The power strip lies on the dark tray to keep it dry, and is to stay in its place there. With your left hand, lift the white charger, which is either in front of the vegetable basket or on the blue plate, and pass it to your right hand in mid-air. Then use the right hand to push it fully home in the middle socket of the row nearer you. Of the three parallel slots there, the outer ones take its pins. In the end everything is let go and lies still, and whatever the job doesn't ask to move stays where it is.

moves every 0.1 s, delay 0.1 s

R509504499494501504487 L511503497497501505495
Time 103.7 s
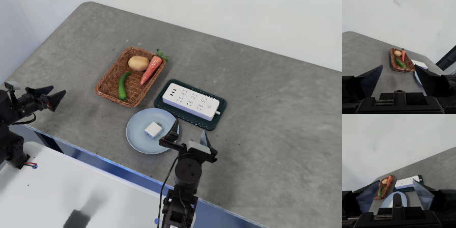C557 R512678363511502599586550489088 L401690406567515573571459443088

R518507499488502508487 L522505494494503510495
R518509499487501510493 L528506494494501511500
R515509499488499510500 L530506496495499509500
R513508499490499509500 L529504497496498507500
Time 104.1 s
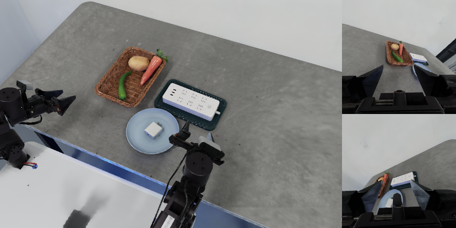C557 R519680363515517598580556479076 L410693402569529566572463441084

R509505499490500508500 L530501497497498506500
R506504500489500507500 L533502495497499506500
R505503499490501507500 L532503495496499506500
R503503499494500504500 L532503496496499506500
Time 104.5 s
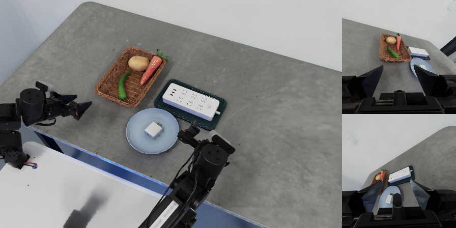C557 R522682362513531594574560470076 L423696399566541563575469442084

R501502500498500502500 L534504495496500507500
L533505494496500507500
L533506494495500507500
L533508494495500508500
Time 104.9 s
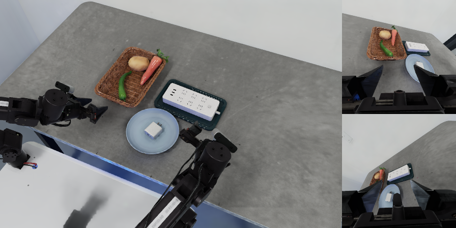C557 R523683362512535593572561468076 L436698395563551559577473442084

L532509494495501508500
L531510494495501509500
L533511493495501509500
L529512493495501509500
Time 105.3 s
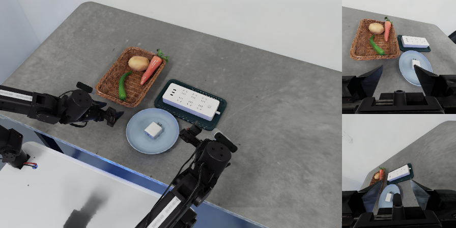C557 R523683362512535593572561468076 L450701393558561554578478442084

L529513493494502510500
L531514492493502511500
L523512493494502509500
L521513494494502510500
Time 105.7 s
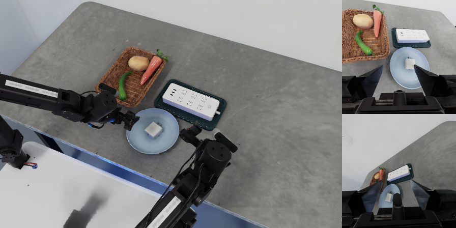C557 R523683362512535593572561468076 L462704390552571548579483441084

L525514494494502512500
L517513495495502509500
L512514495495502510500
L514513497494502511500
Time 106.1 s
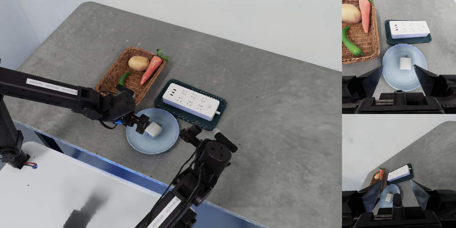C557 R523683362512535593572561468076 L471707388545579541578488439084

L512513498495501509500
L507513499495501510500
L507512499495501510500
L506512500495501509500
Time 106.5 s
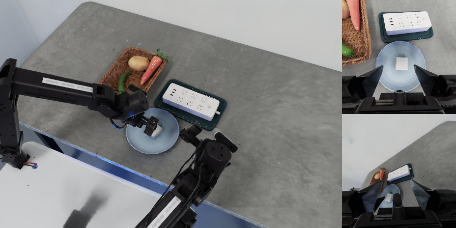C557 R523683362512535593572561468076 L476710387537586535578492438084

L502511500496501508500
L501511501496501508500
L501511501496502509500
L501512501495502510500
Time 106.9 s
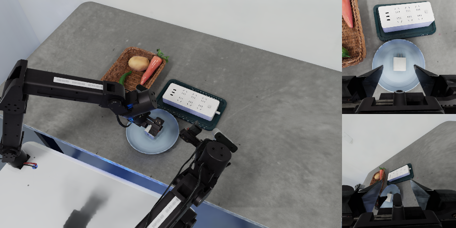C557 R523683362512535593572561468076 L479712386531590530578494437084

L499510501497502508500
L497510501495502510500
L497510501493503513500
L495510501495502511500
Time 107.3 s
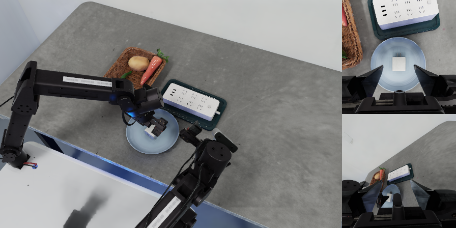C557 R523683362512535593572561468076 L481713386523594524576498435084

L493509500498501507500
L496506500500501503500
L499505501
L499505500
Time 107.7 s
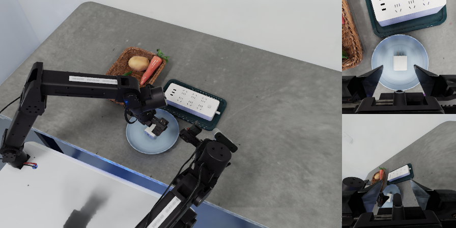C557 R523683362512535593572561468076 L480714387518596521576500434084

L498505500
L498505500
L498504500
L498502501
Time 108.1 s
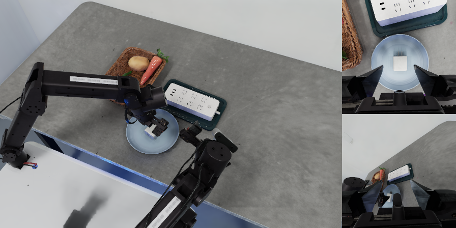C557 R523683362512535593572561468076 L480715387517596521575501434084

L499501501
hold
hold
hold
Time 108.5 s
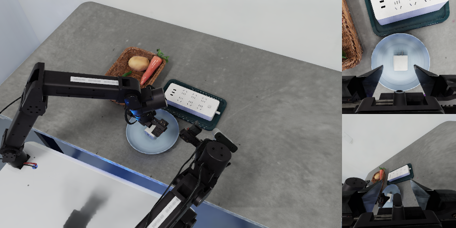C557 R523683362512535593572561468076 L480716387516596521575501434084

hold
L505505501
L509510502
L509514503
L507513503
L505510504
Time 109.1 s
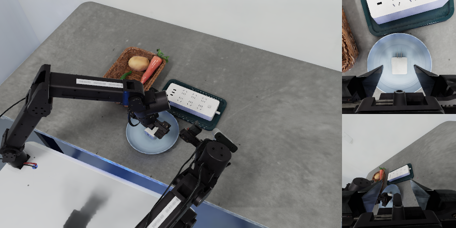C557 R523683362512535593572561468076 L482720387516597521575502434084

L503508503
L502508503
L502508502
L502509502
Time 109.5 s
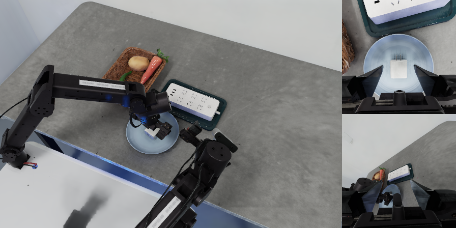C557 R523683362512535593572561468076 L483723388516596521575502434084

L502507502
L502506502500499500482
L501505502500499500482
L501503502500499500460
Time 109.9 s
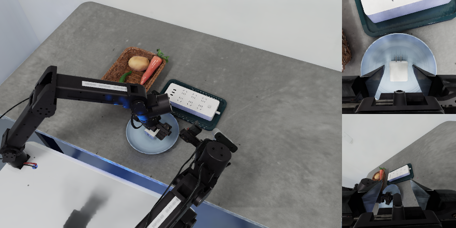C557 R523683362512535593572561468076 L483725388516597521575502434071

L502501502500499499460
L501500502500499499460
L501500501500499499460
L502500501500499499460
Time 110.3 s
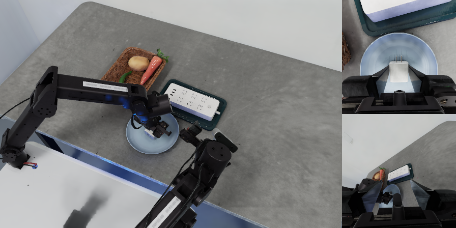C557 R523683362512535593572561468076 L483726388516597521575502434047

L502500502500499499460
L501500501
hold
hold
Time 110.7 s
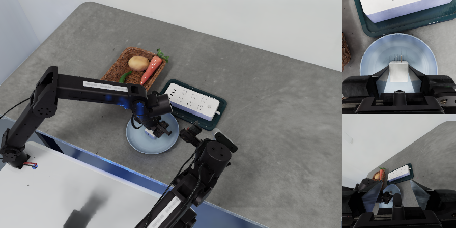C557 R523683362512535593572561468076 L483726388516596521575502434047

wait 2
L500495500498498500490
L500489500496497499490
R496499500499495494500 L499480500492492498490
R491499501498489488500 L498474498488488497490
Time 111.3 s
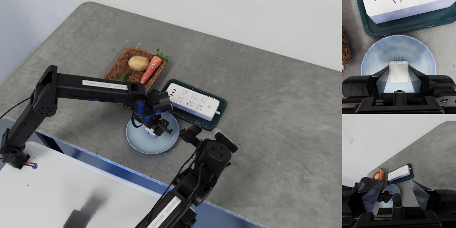C557 R523683362512535593573561468076 L483724389516597519578499437047

R484499503497486485500 L496470498485486496490
R480499504497485484500 L494469498485486497490
R475498506497486483500 L493470499485485497490
R472498507497487483500 L492471499485485497490
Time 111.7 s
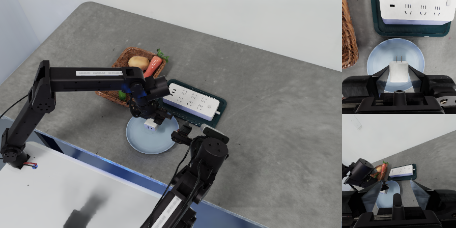C557 R516682364501536593587546482076 L483714391518598506588487453047

R469498508497489485500 L491474500485487497490
R469498509498491486500 L490476501486488497490
R476500507498494489500 L492481499489491497490
R478500509499496489500 L493484499491492497490
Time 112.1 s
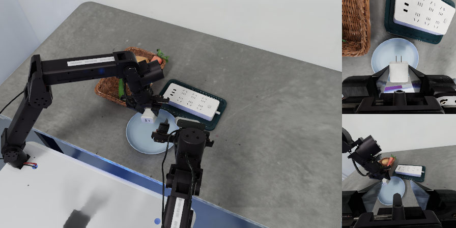C557 R502681367490539591596529497076 L480706393522597494594477473047

R473499512499495489500 L493485499490491497490
R471499514499494489500 L491486501489491497490
R472500516499493488500 L490487502488490497490
R471502518499492487500 L490488501488489497490
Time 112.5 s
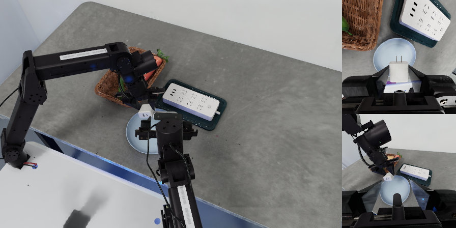C557 R490681372486543589598516507076 L477702396526596487595472488047

R478501515500494489500 L493489500490491497490
R481503515500493489500 L494490500489491497490
R482504517500491488500 L493490500488490496490
R486505514500492490500 L494492499490492497490
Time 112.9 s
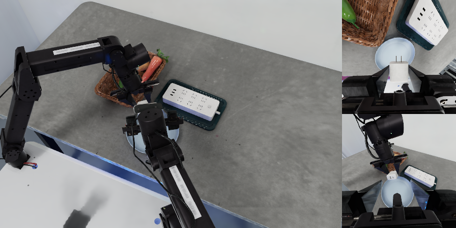C557 R481682378483548586598502518076 L474699398531593479595469505047

R489505512500492490500 L496492499491492497490
R490505511500492490500 L497492497490492496490
R491505510500492491500 L497492498490492496490
R494503507500494494500 L499493499493494497490
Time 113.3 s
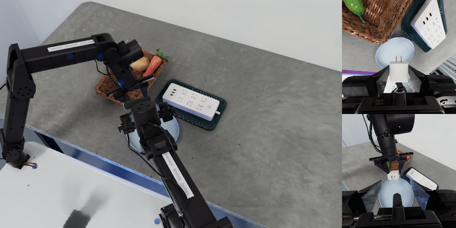C557 R476685383480551584595490529076 L471698399537589473593468520047

R496503507500494493500 L499493497493495497490
R498503507499494493500 L499494496492495497490
R498504506499494492500 L498493497492494497490
R498505505499493492500 L499494498492494497490
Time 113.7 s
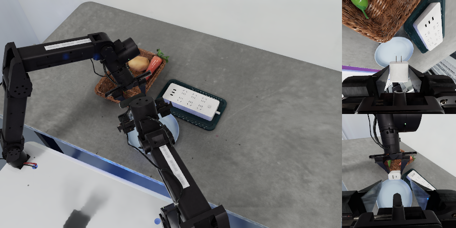C557 R475686385478554582592483536076 L470698400541586470590468530047

R499505503499495494500 L500494497494496497490
R500504503498493491500 L500494497491493496490
R500504504498490488500 L500493496488489495490
R500504502498492491500 L501493497491492496490
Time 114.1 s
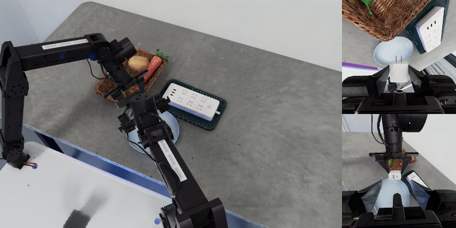C557 R474687387476557579586474544076 L470698401546582467585469542047

R501504499499496495500 L502492497495497497490
R501502499 L501493495497500498490
L500494495
R501502500 L500495496
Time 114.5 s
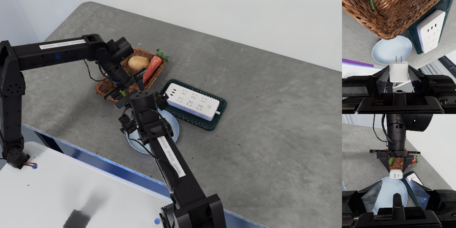C557 R474688387476559577582470549076 L470698401549580466582470548047

R501502500 L501495496
L500496497
L500497498
L500498498
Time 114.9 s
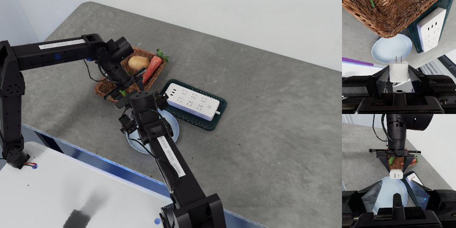C557 R474688387476559577581470549076 L470697400550579465582470548047

hold
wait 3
R497507507500500500495
R495513514500500501495
R494514516
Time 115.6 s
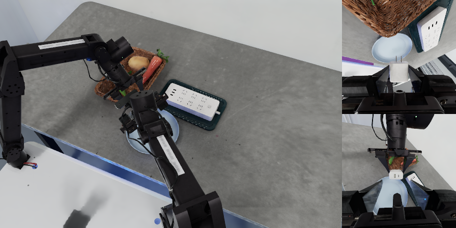C557 R474690389476560576582470549073 L470696400550579464582470548047

R494509514
R495504512
R496504510
R496503508
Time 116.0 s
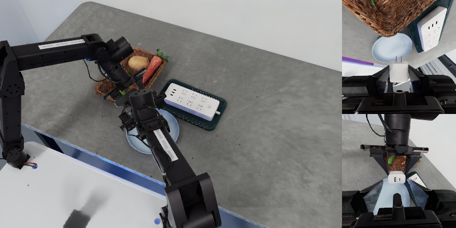C557 R472695394476560576582470549071 L470696400550579464582470548047

R496503507
R497501505
R497501505501499501489
R497502506500499502489
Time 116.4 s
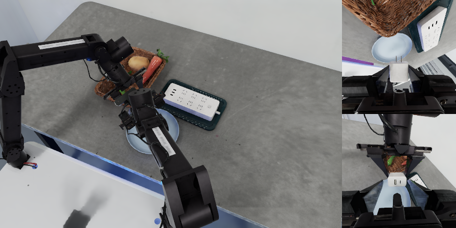C557 R471696396476560576582470549069 L470696400550579464582470548047

R497502506500500502494
R498499504501500501460
R498497503501500501460
R498497502501500501460
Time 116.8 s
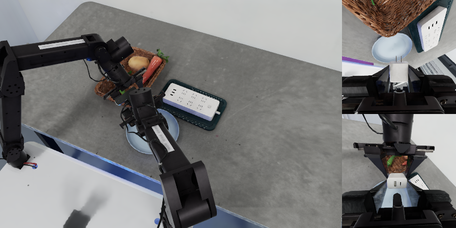C557 R471698397476560576582471550047 L470696400550579464582470548047

R498497502501500501460
R498498501501500501460
R498498501 L500500500500501500524
R499498502 L500500500500500500524
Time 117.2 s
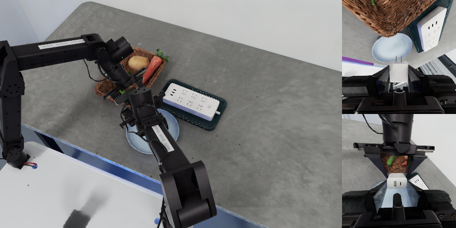C557 R471698397475560576582471550047 L470696400550579464582470548049

R499498501 L500501500500500500519
R499498500 L499502501
L499502501
L499502501
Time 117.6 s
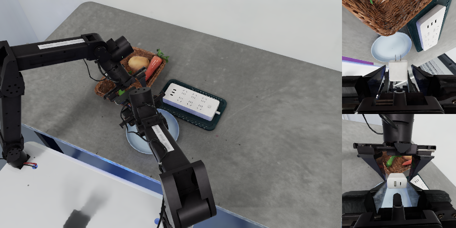C557 R471697397475560576582471549047 L470696400551578464582469548069

L499502501
L499502501
L499502501
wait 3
R501500501 L490490505500500500509
R503500502 L480480509500500500509
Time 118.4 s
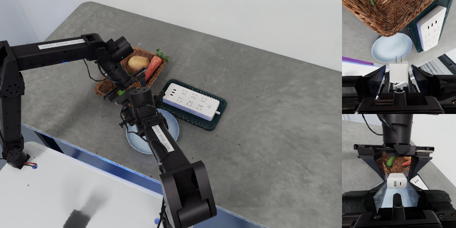C557 R471697397475560576582471549047 L469696400550579464582470548071

R503501501 L482480508500500500506
R511502504496506501490 L479481505500499499500
R518503507492511502490 L473482502500497499500
R516504505492510502490 L478486503
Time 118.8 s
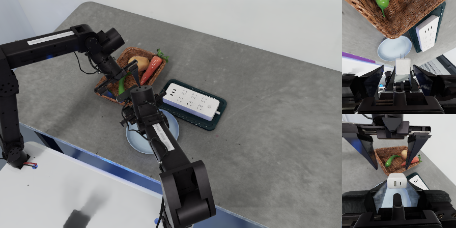C557 R473696399476561576584474547047 L461690403550579466581470550079

R523507506491511502490 L482490501500495499500
R532508510489513502490 L480494499499492500500
R528506508491511502490 L483493501499492499500
R527508507491510502490 L487494503500491499500
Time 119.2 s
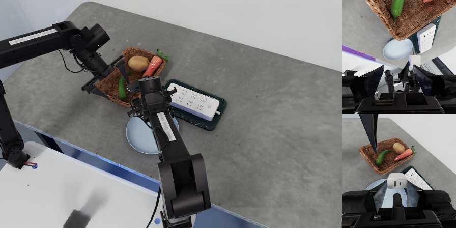C557 R482697402486567573591481536047 L453686404553579470577470557079

R531509509489511503490 L487497502500490500500
R527508508491510502490 L490497502500492500500
R527509507491511502490 L494497502501491499500
R530510509489512503490 L495498501500489499500
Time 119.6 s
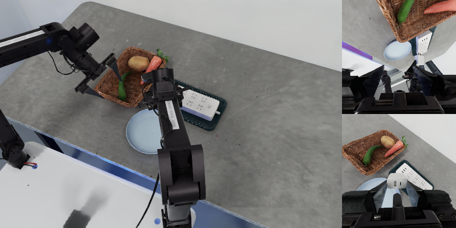C557 R492699406492574567596487525047 L448685404556579476570470565079

R525509506491510502490 L497497502501491499500
R523510505490511502490 L500497502501496499500
R526511507488513503490
R531513509486517504490
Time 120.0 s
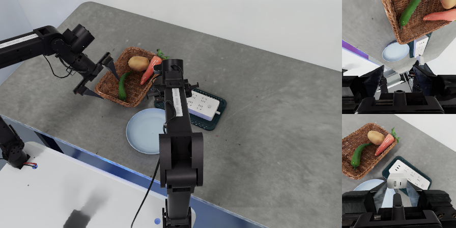C557 R501700410498580560599493513047 L447684405559579482564469571079

R528515506486517503490
R517512500490511502490
R515512499490510502490
R515511501489511502490
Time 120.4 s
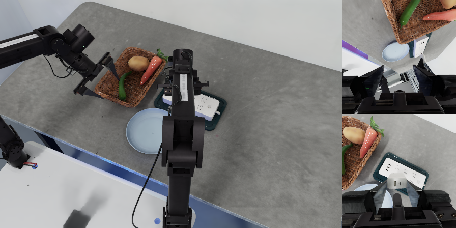C557 R509703414503587549600498496047 L447684405559579482564469571079

R513512500490511502490
R511513497490511502490
R510511498490511502490
R510511498490510501490
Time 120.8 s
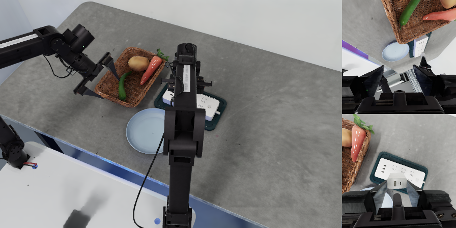C557 R512705416505591542599501485047 L447684405559579482564469570079

R508510496492507500490
R506510495491509501490
R506511496489512502490
R506511495489511502490
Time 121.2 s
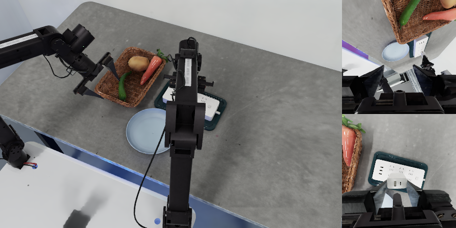C557 R514707417507594534597502474047 L447684405559579482564469570079

R506511492487513502490
R505509493486515502490
R504509492489511501490
R503508489492505500490
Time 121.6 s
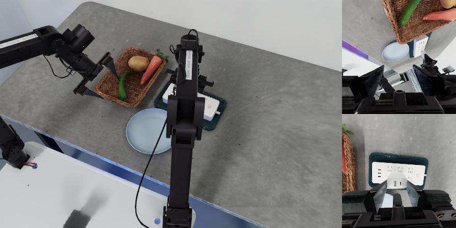C557 R515709418507597521591503458047 L447684405559579482564469570079

R504505491495502499490
R504504494497501499490
R504505494497500499490
R503505494497500499490
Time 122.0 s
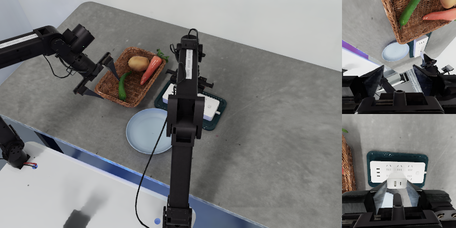C557 R515709417507598519589503455047 L447684405559579482564469570079

R503503495497500499490
R502502497
R501502498
hold
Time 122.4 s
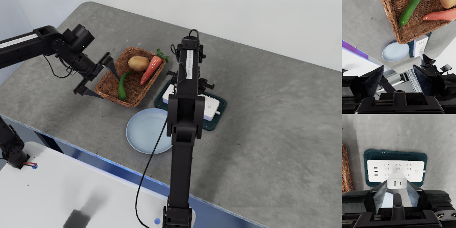C557 R515710416507598516589501455047 L447684405559579482564469570079

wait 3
R501502499501501500490
R503504497502502501490
R503502498502502501490
R501499502503502501490
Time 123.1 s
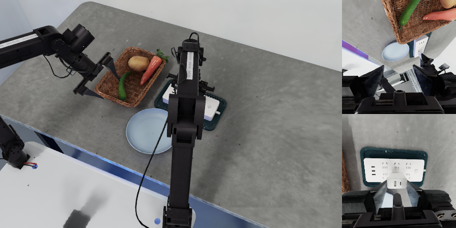C557 R516713414508599515589500454047 L447684405559579482564469570079

R499500502
R498499502
R498498502
R498497502
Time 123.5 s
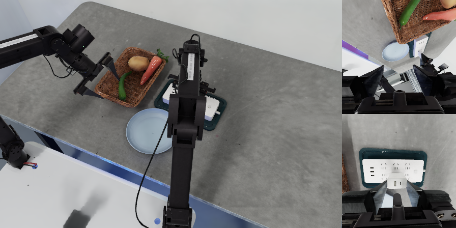C557 R517713414508598516588501453047 L447684405559579482564469570079

R498497502
R498497502
R498498501
R499498501
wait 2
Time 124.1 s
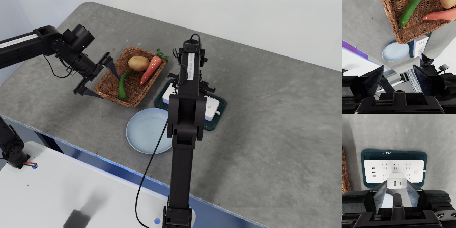C557 R516712415507598518588502453047 L447684405559579482564469570079

hold
R499502500
R499504500
R500507500
R500508500
R500506500
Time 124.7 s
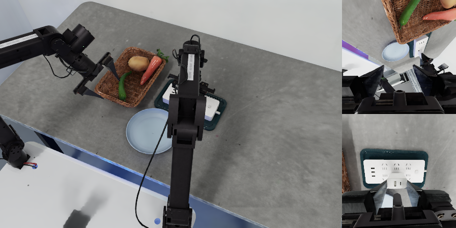C557 R516714415507598518588502453047 L447684405559579482564469570079

R500503500
hold
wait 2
R500503500
R500506500
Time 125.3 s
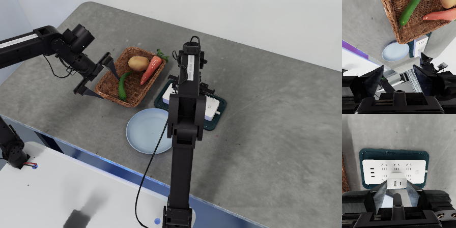C557 R516715415507598518588502453047 L447684405559579482564469570079

R500508500
R500506500
R499505500
R500506500
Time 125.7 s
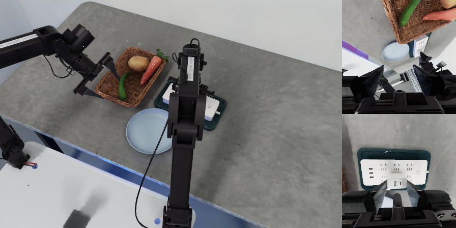C557 R516717415507598518588502453047 L447684405559579482564469570079

R500505500
R500504500
R500504500
R500503500
